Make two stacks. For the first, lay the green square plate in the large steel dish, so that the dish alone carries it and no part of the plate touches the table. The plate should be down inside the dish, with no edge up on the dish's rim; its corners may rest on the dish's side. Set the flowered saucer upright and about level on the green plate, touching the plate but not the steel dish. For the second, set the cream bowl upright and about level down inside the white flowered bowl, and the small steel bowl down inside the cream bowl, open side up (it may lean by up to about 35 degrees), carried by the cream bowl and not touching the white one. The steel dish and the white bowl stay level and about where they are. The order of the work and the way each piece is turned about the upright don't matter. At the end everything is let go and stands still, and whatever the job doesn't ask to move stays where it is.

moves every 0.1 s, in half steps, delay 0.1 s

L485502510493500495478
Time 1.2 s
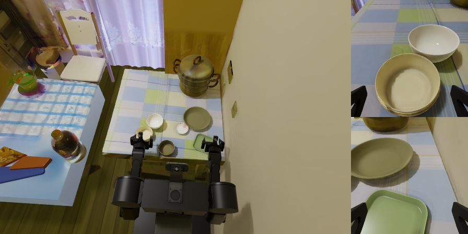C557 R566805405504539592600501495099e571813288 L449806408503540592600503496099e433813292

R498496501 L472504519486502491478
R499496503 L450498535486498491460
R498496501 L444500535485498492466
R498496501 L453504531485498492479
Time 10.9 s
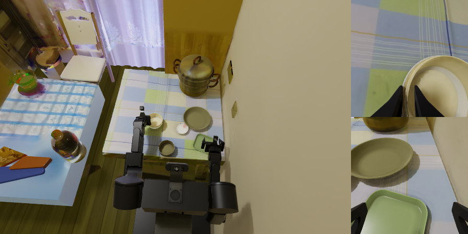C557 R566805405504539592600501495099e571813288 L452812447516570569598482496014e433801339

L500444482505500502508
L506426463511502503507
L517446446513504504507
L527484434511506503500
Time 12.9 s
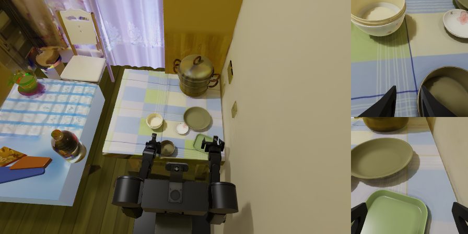C557 R566805405504539592600501495099e571813288 L473810398518562576598495482029e438814296

L507490487
L503492487
L504492487
L505492484504502500500
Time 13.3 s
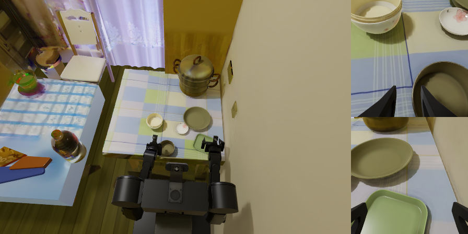C557 R566805405504539592600501495099e571813288 L474810396518562576598495481029e439814293

L507492487
L503492492
L499488498
L499488498
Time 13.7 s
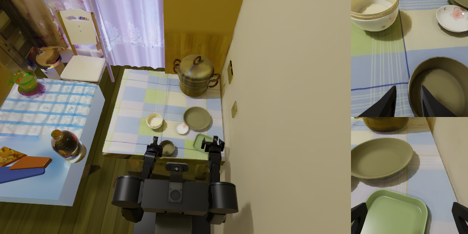C557 R566805405504539592600501495099e571813288 L475811394518561577598496480029e439814291

L499490498
L497490499
L498494501
L500496500
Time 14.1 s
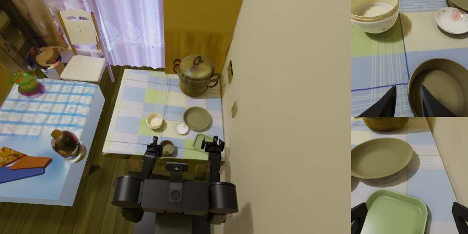C557 R566805405504539592600501495099e571813288 L475810394519561577598496480029e439814291

hold
hold
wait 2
L500508504495500503500
L502516508488500504500
